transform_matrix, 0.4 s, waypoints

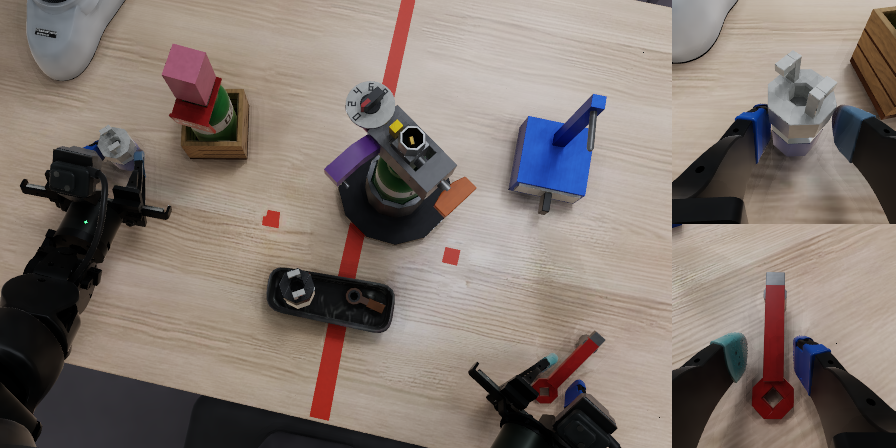R 163 -239 29, 73 -45 -52, -53 -85 -1, 32. L 316 308 35, 89 1 -45, 1 -100 -1, 36. Camera 128 11 821, 19 4 -98, 19 -98 0
right matrix: 0.433 -0.528 0.730 0.163 -0.280 -0.849 -0.448 -0.239 0.857 -0.011 -0.516 0.029; gripper: 0.032
left matrix: 0.447 0.010 0.894 0.316 -0.001 -1.000 0.012 0.308 0.894 -0.006 -0.447 0.035; gripper: 0.036

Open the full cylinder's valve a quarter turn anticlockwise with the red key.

right matrix: 0.428 -0.527 0.734 0.178 -0.277 -0.850 -0.449 -0.250 0.860 -0.012 -0.510 0.022; gripper: 0.000
left matrix: 0.446 0.012 0.895 0.316 -0.005 -1.000 0.016 0.310 0.895 -0.012 -0.446 0.036; gripper: 0.000
